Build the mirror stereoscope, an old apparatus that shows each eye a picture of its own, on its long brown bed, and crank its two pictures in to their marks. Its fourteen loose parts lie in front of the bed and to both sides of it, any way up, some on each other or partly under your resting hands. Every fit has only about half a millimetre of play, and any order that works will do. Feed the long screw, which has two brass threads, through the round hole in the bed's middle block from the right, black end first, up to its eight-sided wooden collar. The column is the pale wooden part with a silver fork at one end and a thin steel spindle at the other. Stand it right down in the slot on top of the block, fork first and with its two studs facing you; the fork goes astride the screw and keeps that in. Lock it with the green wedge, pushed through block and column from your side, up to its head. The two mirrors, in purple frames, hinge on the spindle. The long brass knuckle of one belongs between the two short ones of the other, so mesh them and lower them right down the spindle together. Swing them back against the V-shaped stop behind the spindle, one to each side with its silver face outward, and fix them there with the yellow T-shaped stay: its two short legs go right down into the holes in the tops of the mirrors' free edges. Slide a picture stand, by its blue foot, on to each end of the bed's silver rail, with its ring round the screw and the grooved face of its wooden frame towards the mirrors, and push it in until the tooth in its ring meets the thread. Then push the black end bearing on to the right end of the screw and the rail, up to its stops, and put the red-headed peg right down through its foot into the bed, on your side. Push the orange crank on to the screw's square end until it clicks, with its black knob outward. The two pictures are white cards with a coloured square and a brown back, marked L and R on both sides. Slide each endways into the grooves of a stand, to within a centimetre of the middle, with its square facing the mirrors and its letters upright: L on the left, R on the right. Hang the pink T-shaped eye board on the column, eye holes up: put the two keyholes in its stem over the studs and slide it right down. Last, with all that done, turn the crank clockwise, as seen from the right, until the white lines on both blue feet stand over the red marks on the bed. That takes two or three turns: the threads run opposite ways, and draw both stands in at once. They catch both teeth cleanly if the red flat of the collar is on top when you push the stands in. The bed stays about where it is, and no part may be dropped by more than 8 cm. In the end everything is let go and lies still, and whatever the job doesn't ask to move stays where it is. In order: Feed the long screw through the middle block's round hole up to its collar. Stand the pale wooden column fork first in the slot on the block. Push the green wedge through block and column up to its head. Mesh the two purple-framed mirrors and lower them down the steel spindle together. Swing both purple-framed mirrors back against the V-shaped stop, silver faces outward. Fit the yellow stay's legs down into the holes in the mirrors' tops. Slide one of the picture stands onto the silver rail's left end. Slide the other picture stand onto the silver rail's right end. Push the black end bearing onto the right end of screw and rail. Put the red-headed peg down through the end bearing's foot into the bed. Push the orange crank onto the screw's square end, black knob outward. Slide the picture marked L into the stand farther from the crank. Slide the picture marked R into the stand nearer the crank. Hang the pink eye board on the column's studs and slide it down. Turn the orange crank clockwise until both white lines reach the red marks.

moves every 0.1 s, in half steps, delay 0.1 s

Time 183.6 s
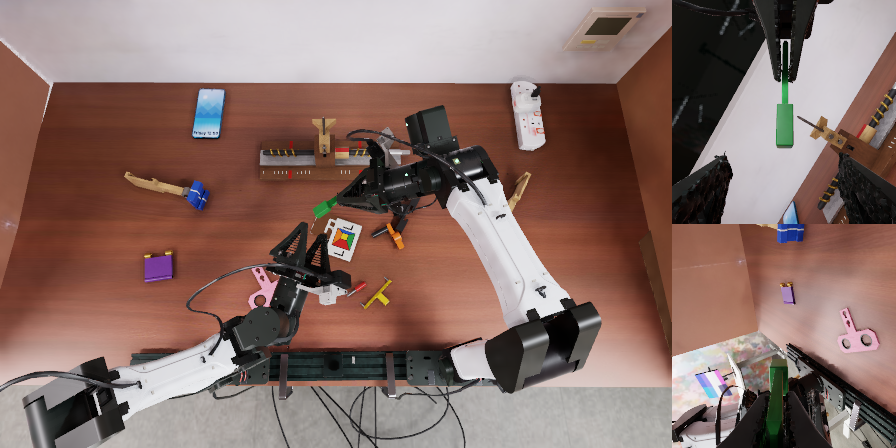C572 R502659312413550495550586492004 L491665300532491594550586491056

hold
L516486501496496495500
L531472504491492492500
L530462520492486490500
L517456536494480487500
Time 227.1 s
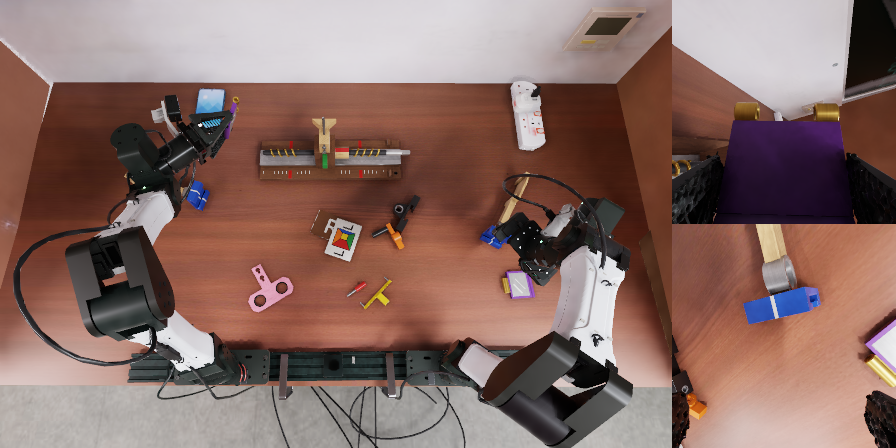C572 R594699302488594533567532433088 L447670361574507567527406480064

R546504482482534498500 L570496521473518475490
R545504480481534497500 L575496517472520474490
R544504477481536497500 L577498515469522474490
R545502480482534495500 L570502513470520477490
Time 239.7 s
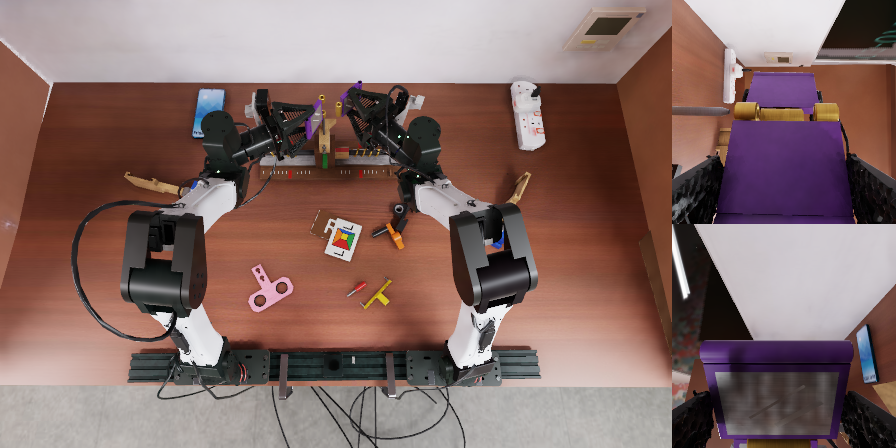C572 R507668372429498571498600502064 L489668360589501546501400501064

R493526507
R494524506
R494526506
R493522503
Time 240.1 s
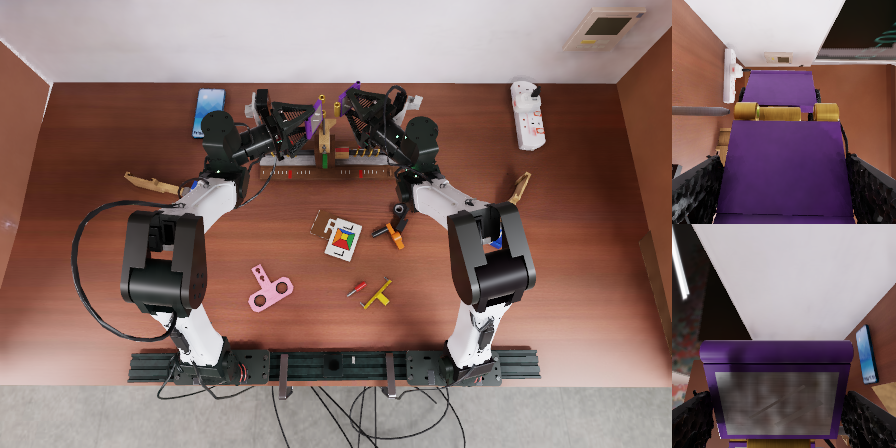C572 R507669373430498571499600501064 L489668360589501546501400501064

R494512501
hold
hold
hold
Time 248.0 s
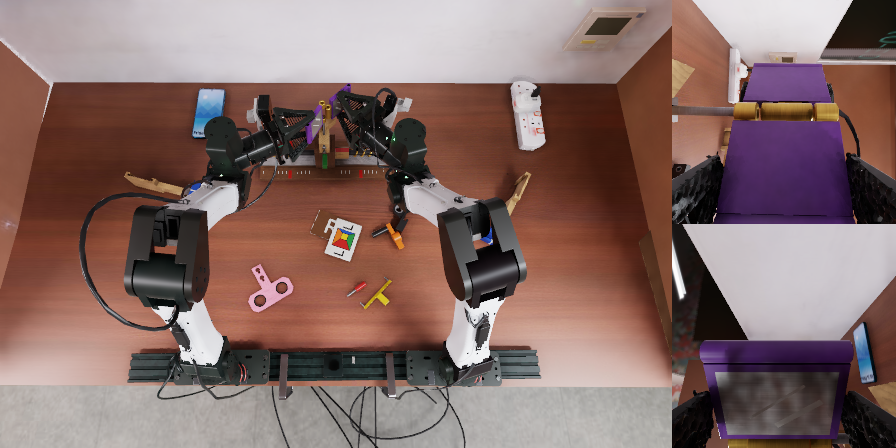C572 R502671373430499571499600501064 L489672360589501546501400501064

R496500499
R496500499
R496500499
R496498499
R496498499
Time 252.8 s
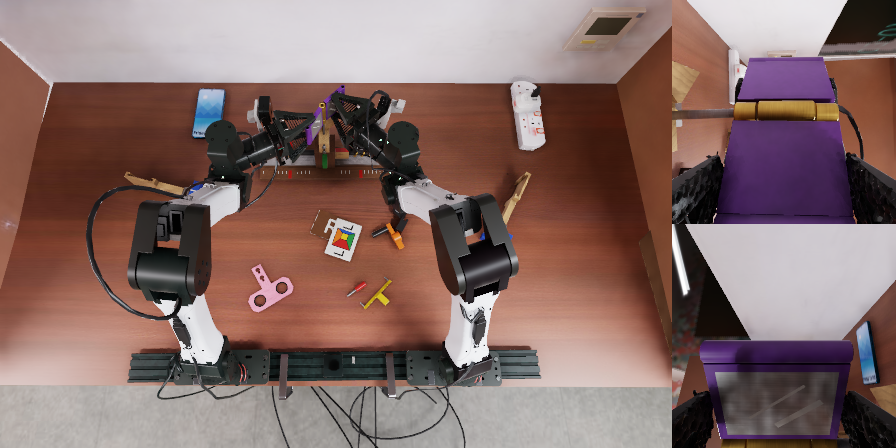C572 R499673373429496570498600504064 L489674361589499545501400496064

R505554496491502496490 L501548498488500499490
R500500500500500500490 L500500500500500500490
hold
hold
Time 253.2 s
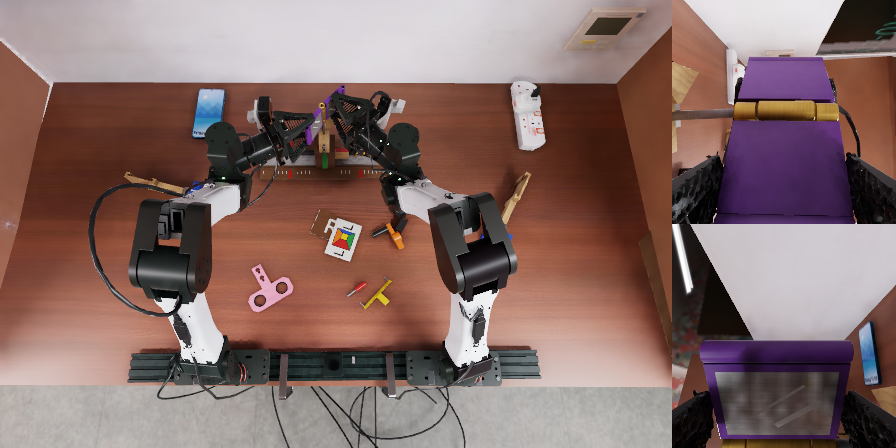C572 R499673373429494570498600505064 L489674361589498545500400496064

hold
hold
hold
R500500500500500500490
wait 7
L500500500
hold
hold
hold
hold
hold
R502504501492502497490 L502498501493500500490
R504506501486504496490 L501498503486500500490
R509508501488504497490 L503498502487500501490
R512506503493504500490 L506496502492500502490
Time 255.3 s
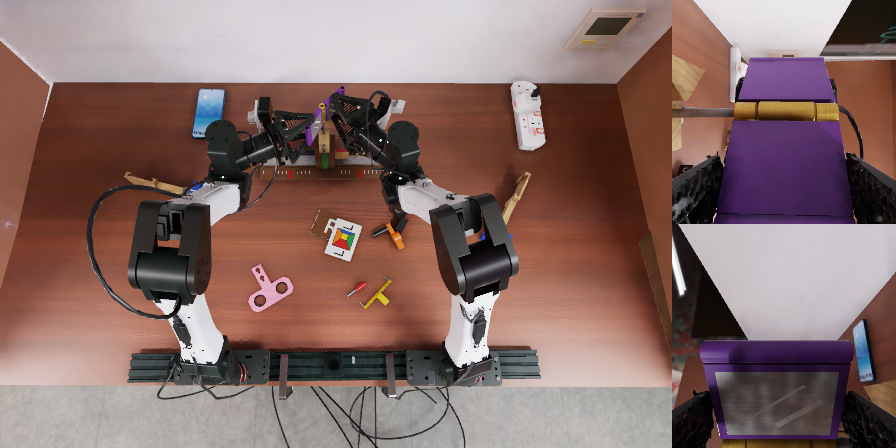C572 R499675373429499570499600500064 L489676361589501545501400501064

R515494503498506503490 L506486502498500503490
R513496499501504503490 L506488499501500503490
R511498495502504504490 L503492495504500501490
R507500493505504503490 L504496493
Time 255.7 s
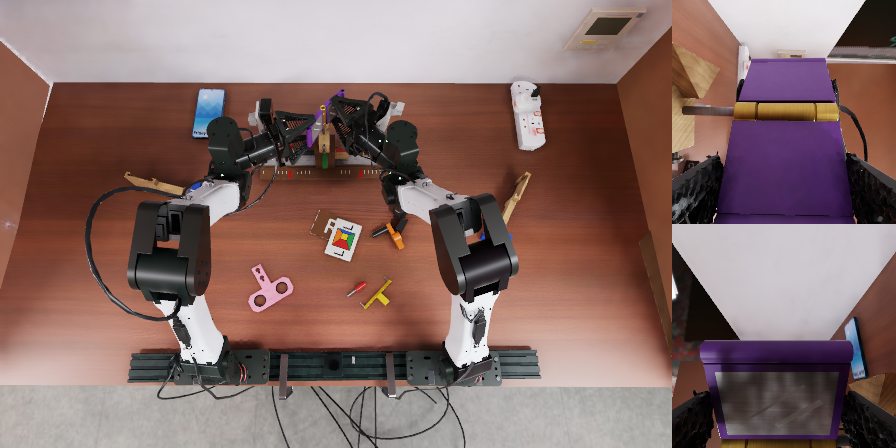C572 R499676374429501570500600498064 L489677361589504544503400503064

R506502492504504501490 L497498493502498497490
R503504492502504497490 L492504494502498494490
R501506496499502494490 L494504498498498492490
R501508498496502492490 L492504502491500492490
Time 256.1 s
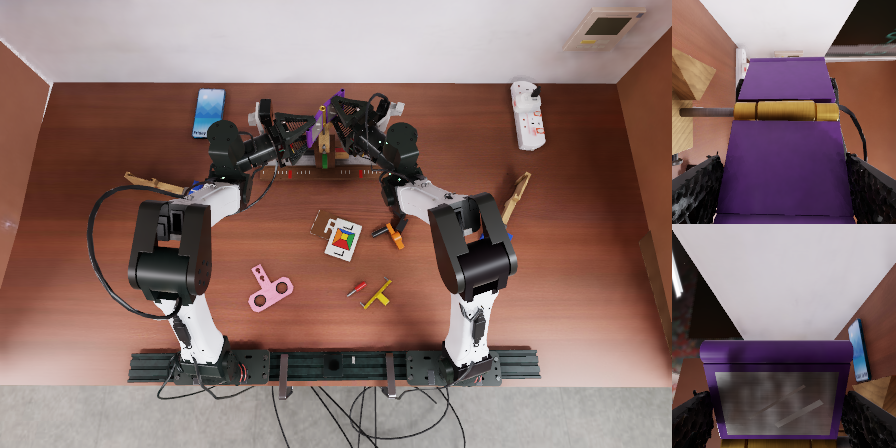C572 R499676373429499570499600501064 L489677361589502545502400499064

R506510502493504496490 L496504502487500494490
R509506504494504501490 L501498503489502498490
R511502505496504502490 L502494504491502499490
R513504502498504503490 L504494501496502502490
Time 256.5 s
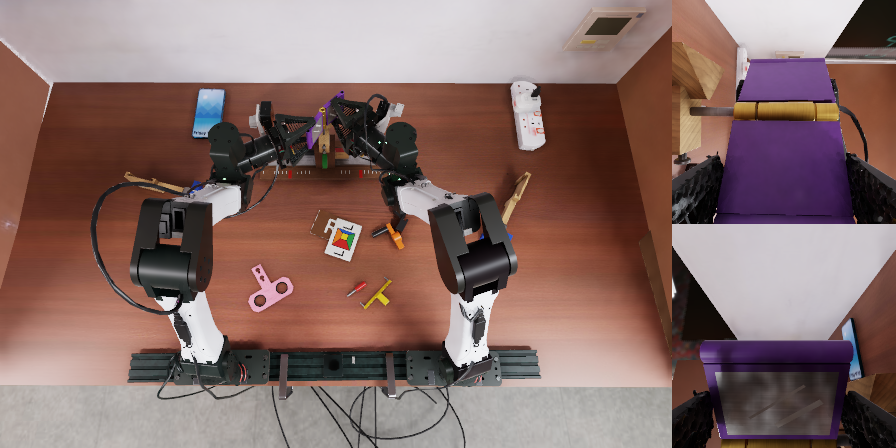C572 R499678373429502570501600498064 L489678361589502545501400503064

R516502501500504507490 L507494497501500503490
R511504495504502505490 L503496495503500502490
R504506491505502503490 L497500493504498498490
R502506489 L497502493
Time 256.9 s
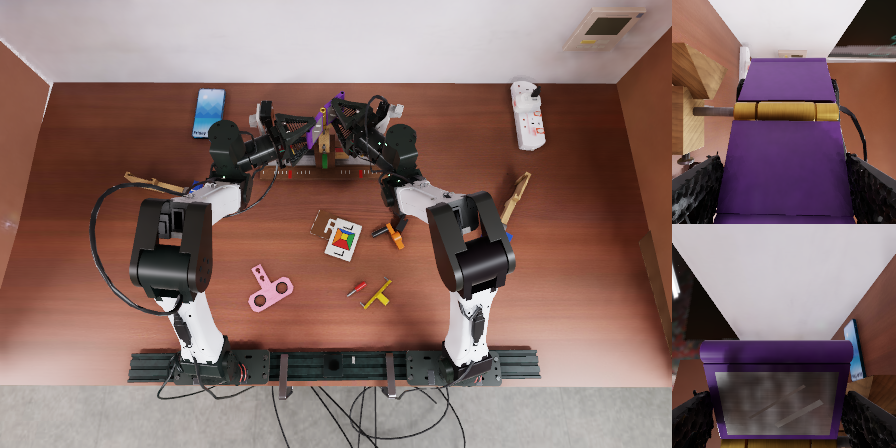C572 R499678373429500571500600500064 L489679361589503545503400502064

R503508492499502497490 L496504495499500494490
R501508496497502493490 L492506497496500492490
R503510499494504494490 L493506500491500492490
R507512504492504497490 L495506504487502494490
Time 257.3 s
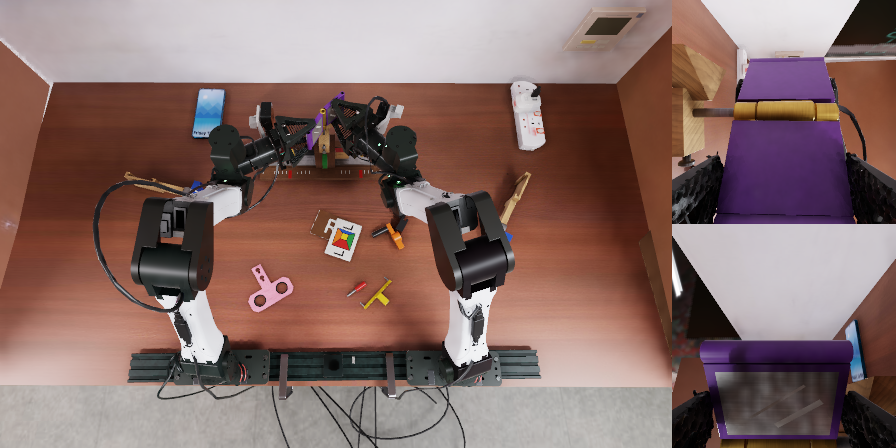C572 R499679373429500571500600501064 L489679360589501546502400499064

R508506506494504498490 L495500504489502495490
R511504505494504501490 L501498503491502499490
R514506504495504504490 L505496503492502502490
R512500501499502504490 L506492499499502502490
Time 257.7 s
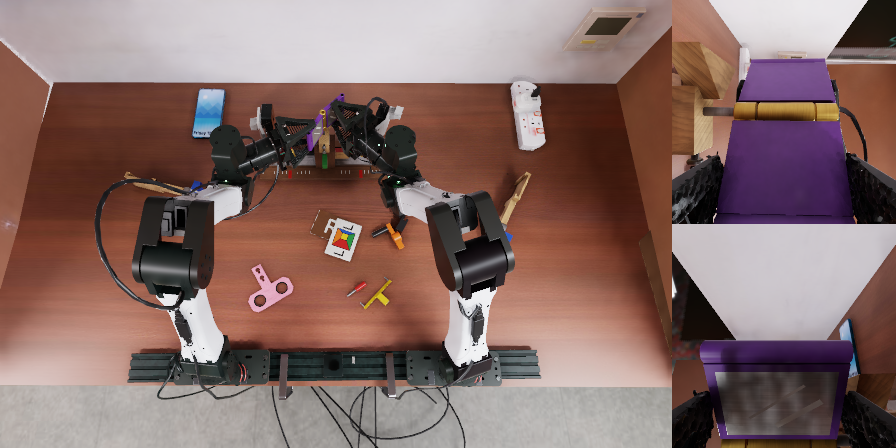C572 R499680373429502571501600499064 L489680361589502545502400502064

R509496497503502507490 L503488495506500502490
R503492495505500503490 L501488496504500498490
R500488493 L495488497503500495490
R502488494 L495488497
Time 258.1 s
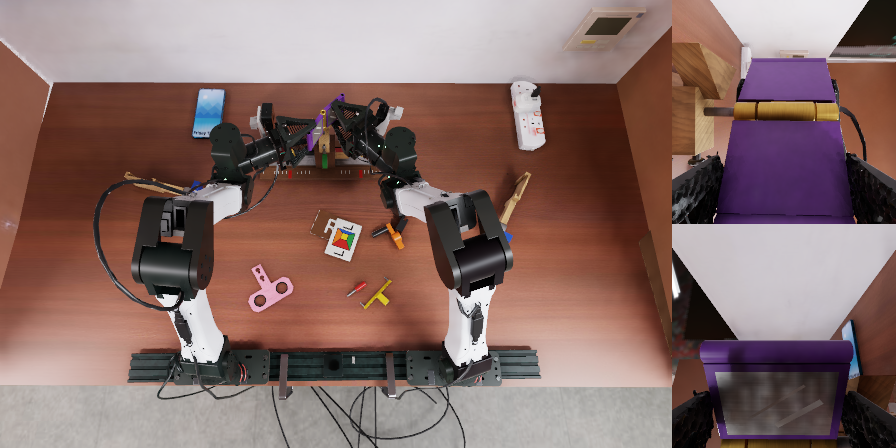C572 R499680373429500571500600500064 L489680361589503545503400501064

R507484497 L497486498
R508482498 L497480501
R508480498 L497480501
R508480498 L497480501
R508480498 L497480501
R508480498 L497480501
R508480498 L497480501
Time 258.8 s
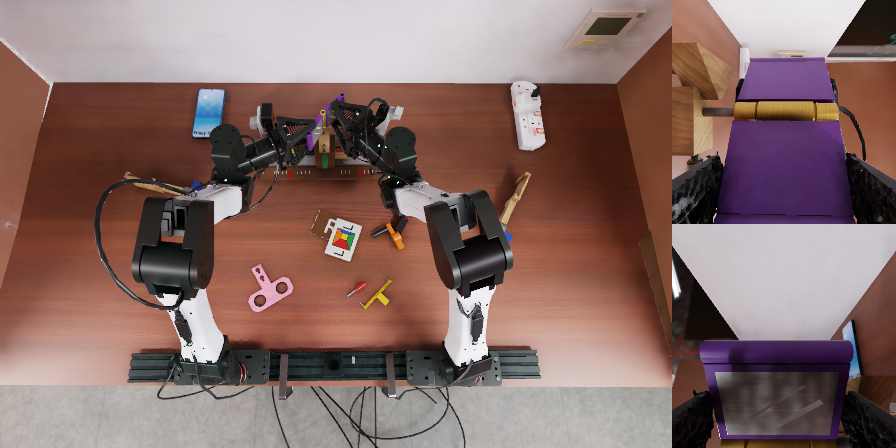C572 R499680373429500571500600500064 L489680361589502545502400501064

R506480499 L498482499
R504482498 L498482499
R502482497 L498482499
R502484497 L498484499507500500490
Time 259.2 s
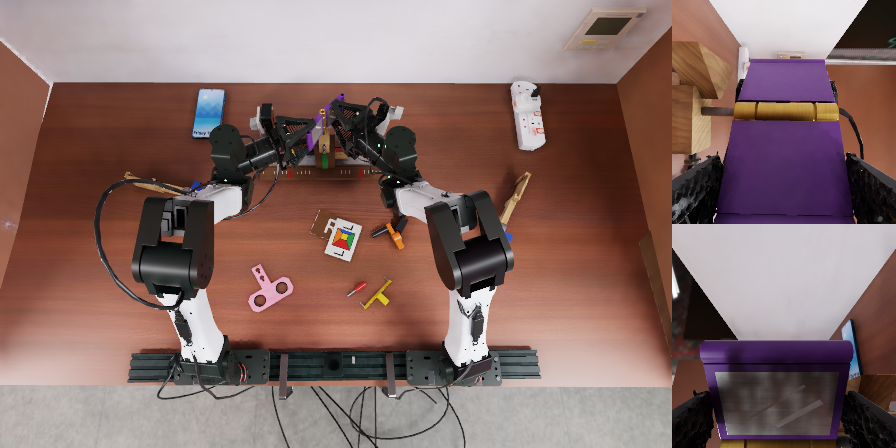C572 R499679373429500571500600500064 L489680361589502545501400503064

R502486497 L498486499506500502490
R501490498 L500488500
R503494499 L499492502
hold
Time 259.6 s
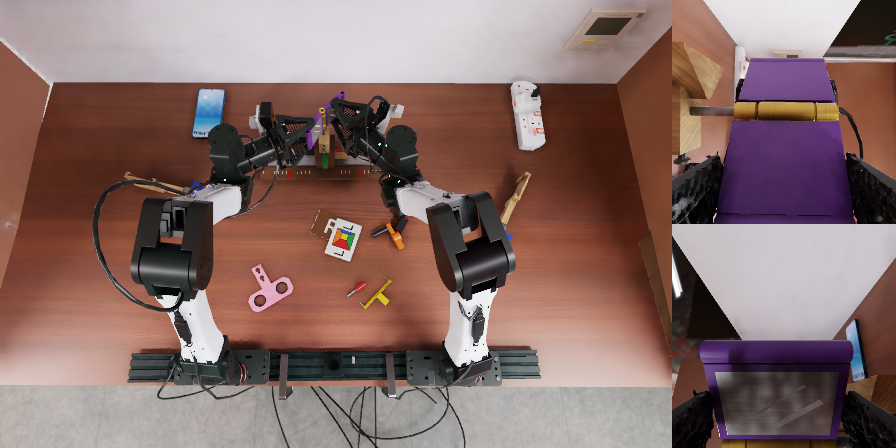C572 R499678373429499571499600501064 L489678360589501545500400501064

hold
hold
hold
hold
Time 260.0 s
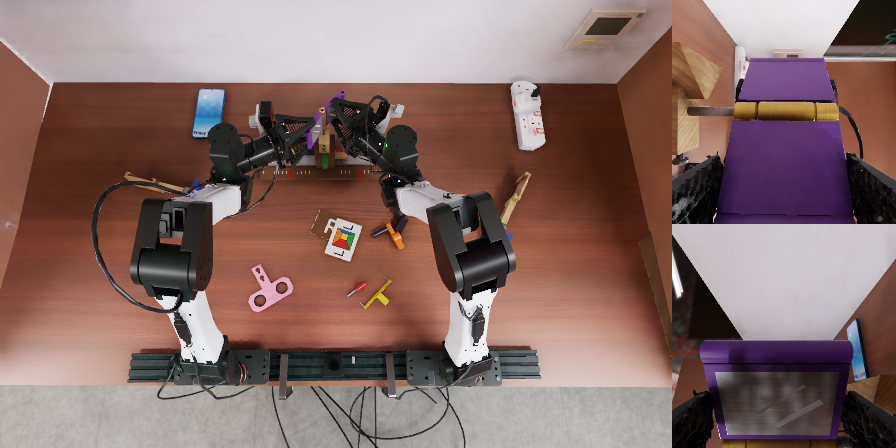C572 R499677373429499570499600501064 L489678360589501545501400501064

hold
hold
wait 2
R501506498 L503504499498498499490
R502510497497502498490 L506510499496500499490
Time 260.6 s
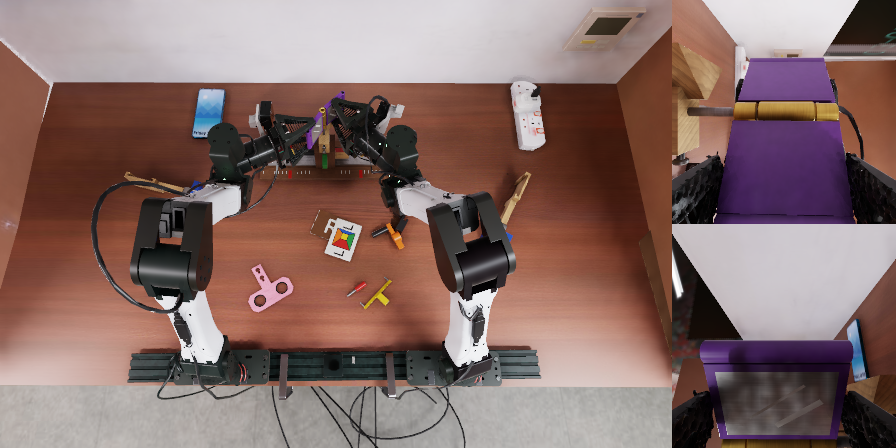C572 R499677373429499571499600501064 L489678360590501544501400500064

R501516498 L504514498
R500520500 L504518498
R500524500 L503522499
R500528500 L503526499
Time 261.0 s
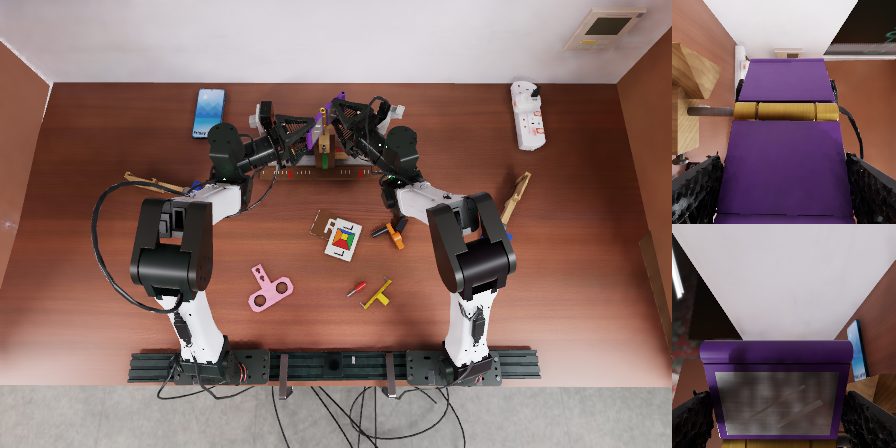C572 R499677373430499571499600501064 L489678360590501544501400500064

R500534500 L506532499
R500538500 L503536499
R499544502 L503542499494498498490
R499552502493500496490 L504550501491498499490
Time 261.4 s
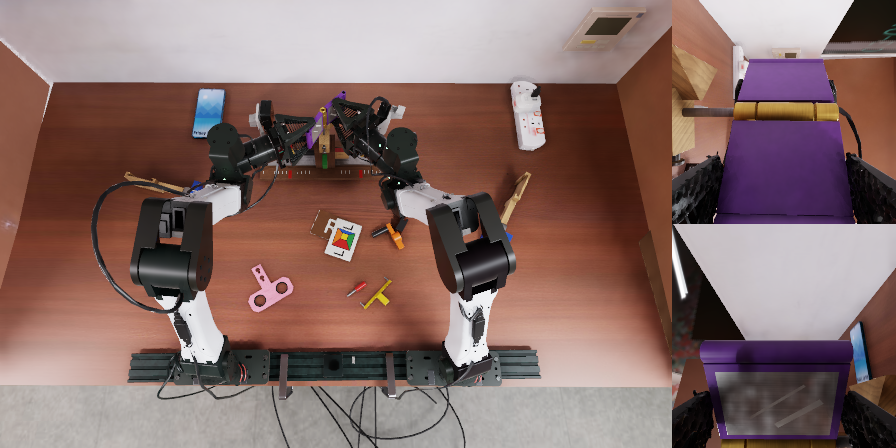C572 R499676373430497572498600503064 L489677360590500544501400498064

R497560501491500496490 L503556499488498499490
R497566501491498496490 L503562499486498500490
R496570502489498495490 L503566499486498500490
R496576502489498495490 L503570499486498500490
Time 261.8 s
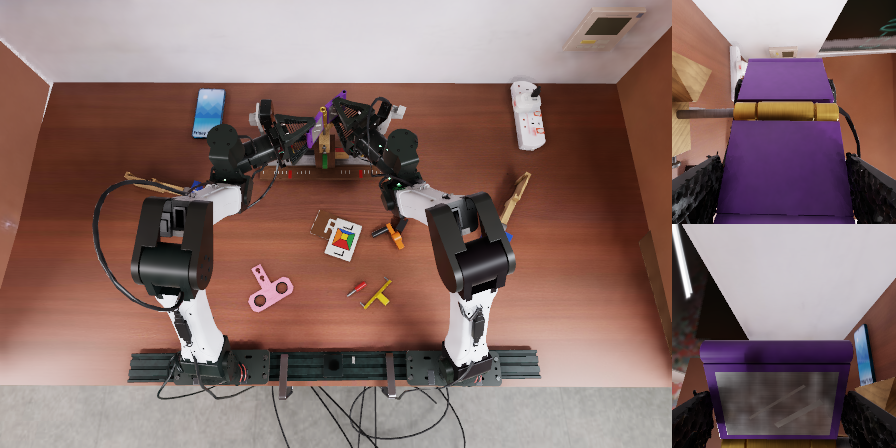C572 R500676373431495572498600505064 L489677360590499543501400495064

R496580502487498494490 L503574499484498499490
R497586501486498493490 L503578499481498499490
R497592501483498493490 L503584499480496501490
R497596501483498493490 L503586499480496501490
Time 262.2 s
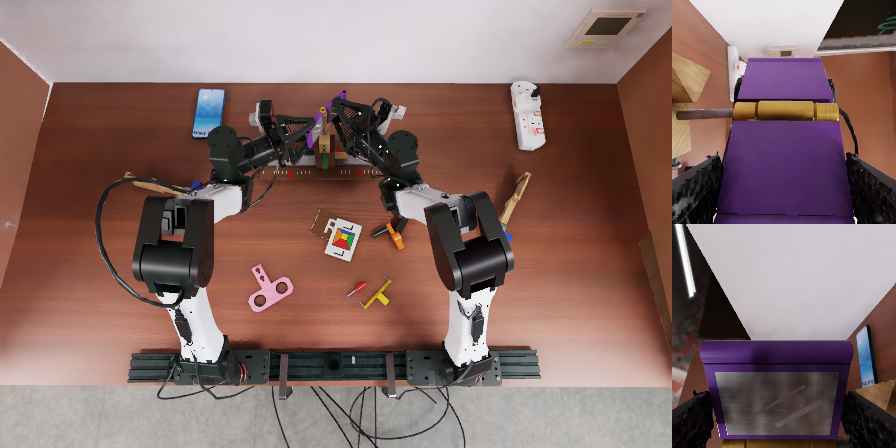C572 R500676373431493572497600507064 L489677360590497543500400494064

R497594501481498492490 L503586499480496501490
R497594501481498492490 L503584499480496501490
R497594501482498491490 L503584499479496503490
R497596501481498492490 L503584499479496503490
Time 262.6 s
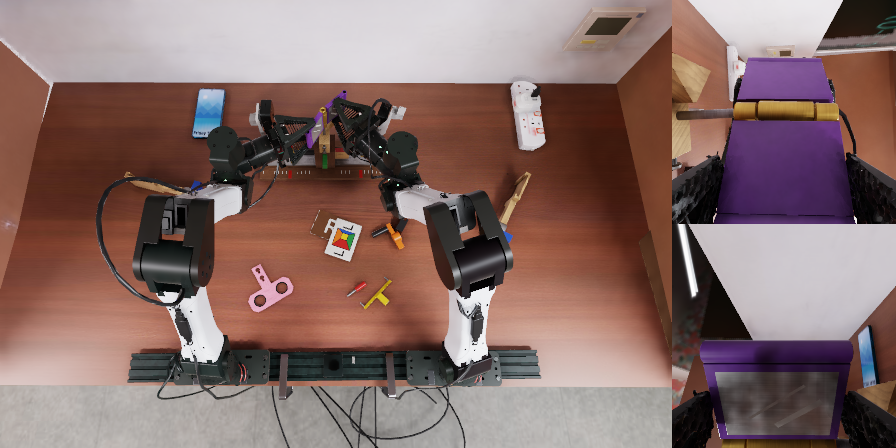C572 R500676373431492572496600507064 L489677360590497543499400494064

R500500500500500500490 L500500500500500500490
R500500500
R500506500
R500506500 L500504500
R500504500 L500504500
R500502500
R500500500500500500490 L500504500
L500504500
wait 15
L500500500
hold
hold
hold
hold
hold
hold
R502504501492500497490 L504498501492498502490
R505506503484498494490 L509496501484496506490
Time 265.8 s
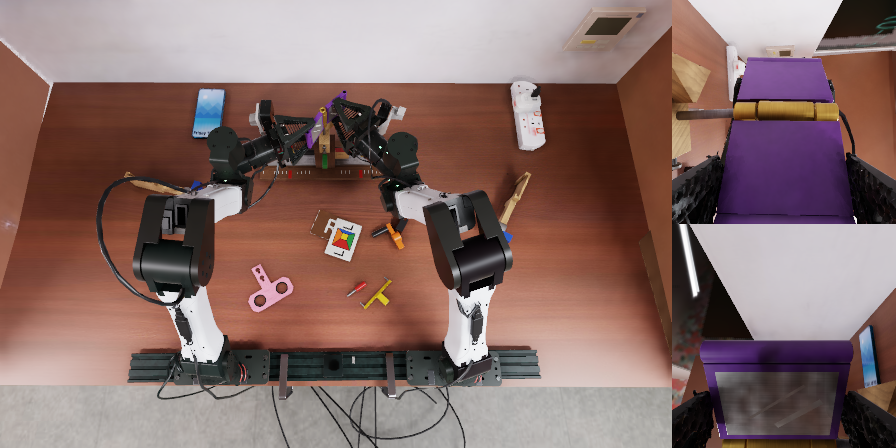C572 R500676373431492572496600507064 L489677360590497543499400494064

R502508501487498494490 L508498498488496504490
R498496496 L506494494
R497488493506498499490 L503488492
R494492494504498498490 L500492493502500497490
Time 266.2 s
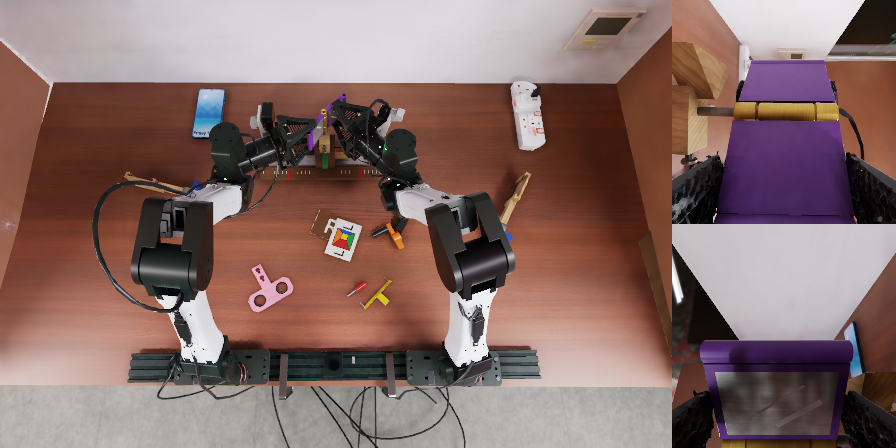C572 R500679373431499572499600500064 L489679360590503544502400501064

R493496496502498494490 L496496495500500493490
R492498497500498493490 L495498497497500493490
R496500499499498494490 L494498501493500493490
R499502504497496498490 L498498503489500495490
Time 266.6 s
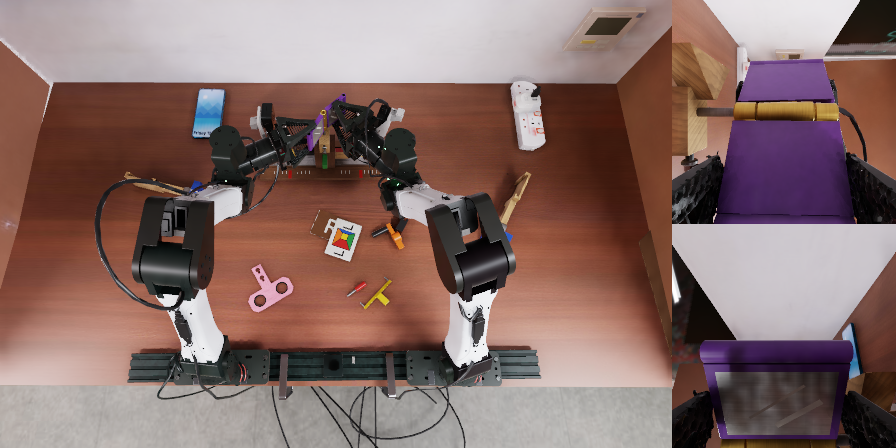C572 R500679373431500573500600500064 L489680360589501545502400499064

R499504504496496499490 L498498503489500495490
R502506504 L502498504491500499490
R507508504497496505490 L508498503492502502490
R506510502499496504490 L508500498494502501490
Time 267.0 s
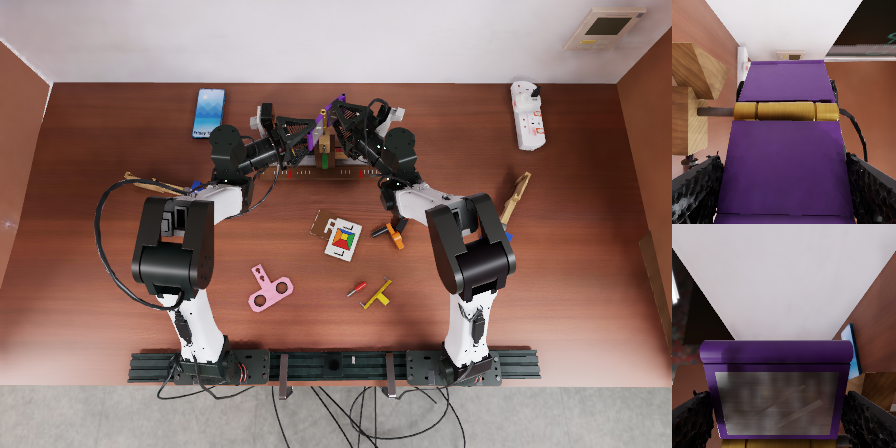C572 R500679373432501573501600499064 L489680360589502545502400501064

R507512497501496506490 L507504493499500502490
R501514496503496502490 L503508492499500497490
R494514494501496498490 L497512493499498494490
R492516497498496496490 L495514497494498491490
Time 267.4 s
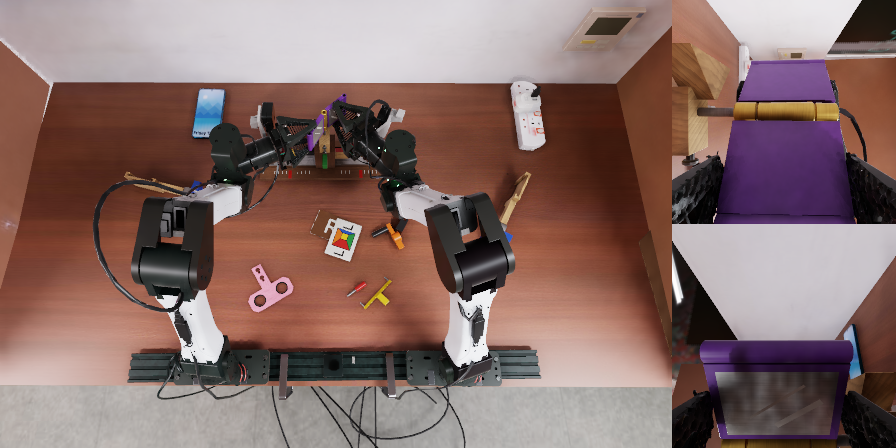C572 R500679373432499573500600501064 L489680360590502544503400498064

R490518501496494495490 L494514501487500491490
R493520503495494497490 L498512503483500493490
R498520506494496498490 L501510503483500496490
R500522507493496500490 L502510504485500497490
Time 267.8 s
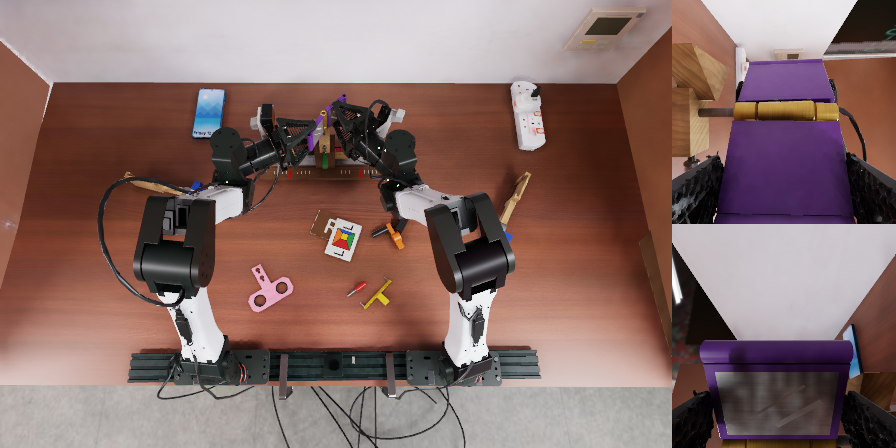C572 R500679373432500573500600500064 L489680360589500545501400498064

R504522505494496501490 L505512503487500501490
R505524503497496505490 L507512500491500503490
R501526498499494502490 L505516496494500501490
R498528496502494501490 L502520494498500499490
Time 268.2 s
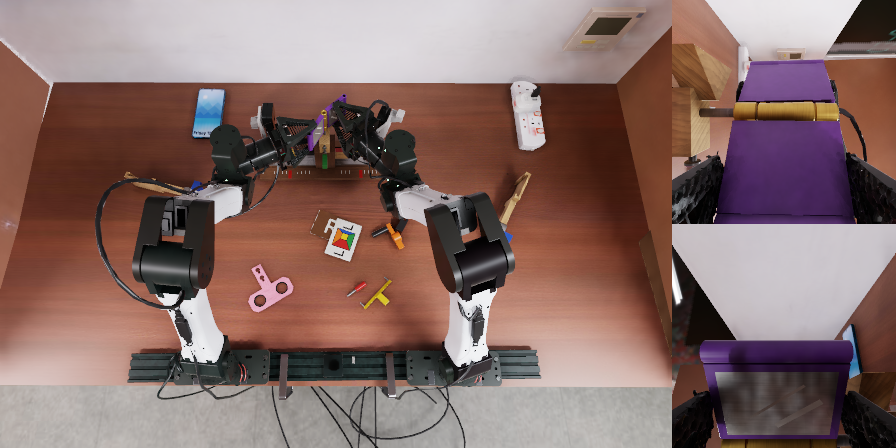C572 R500680373432499573499600500064 L489680360590502544503400499064

R498524496 L502518494
R495520497499496497490 L498516496493500496490
R494514498499496494490 L497512498493500493490
R492514497499496494490 L497512498493500493490
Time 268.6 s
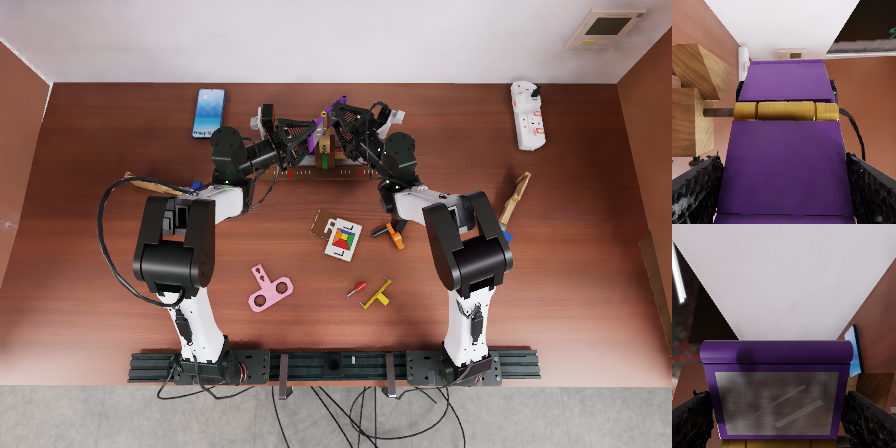C572 R500680373432498573499600502064 L489681360590501544503400497064

R494510501498494496490 L497506501489500495490
R499504504497496498490 L499500502489500495490
R499502504 L499498502491500496490
R499496504500496500490 L502494501492500497490
